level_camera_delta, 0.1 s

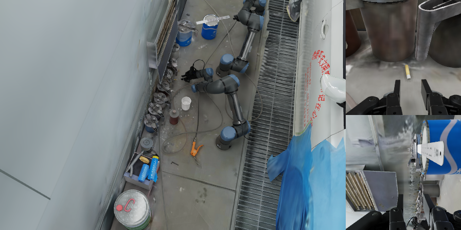R 668 2235 2249, -96 -2 -28, -2 100 -1, 28. L 139 2427 1641, -82 56 15, 18 0 98, 30. Camera 2482, 2 89 45, 100 -2 0

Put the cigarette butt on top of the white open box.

R500500500500500500501 L498501500500500500499
